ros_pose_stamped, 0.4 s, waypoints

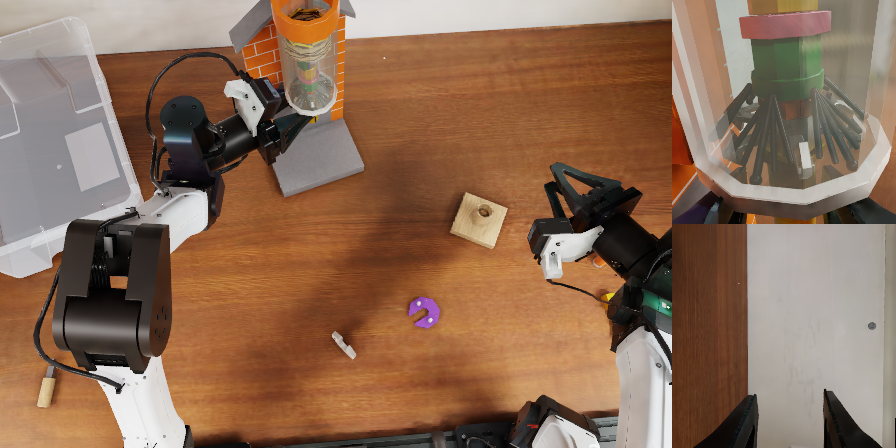R 318 -284 242, 88 41 -24, 26 2 97, 31. L 492 39 194, 46 -89 -3, -89 -45 -4, 36. Camera 23 29 893, 37 -3 -93, -8 -100 0
right_pose: {position: {x: 0.3180, y: -0.2840, z: 0.2415}, orientation: {x: 0.456, y: 0.644, z: 0.533, w: 0.306}}
right_gripper: {position: 0.0310}
left_pose: {position: {x: 0.4919, y: 0.0389, z: 0.1936}, orientation: {x: 0.603, y: -0.387, z: 0.603, w: 0.351}}
left_gripper: {position: 0.0358}

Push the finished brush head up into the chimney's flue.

right_pose: {position: {x: 0.3181, y: -0.2840, z: 0.2415}, orientation: {x: 0.457, y: 0.644, z: 0.533, w: 0.305}}
right_gripper: {position: 0.0314}
left_pose: {position: {x: 0.4794, y: 0.0591, z: 0.1746}, orientation: {x: 0.620, y: -0.380, z: 0.583, w: 0.361}}
left_gripper: {position: 0.0356}
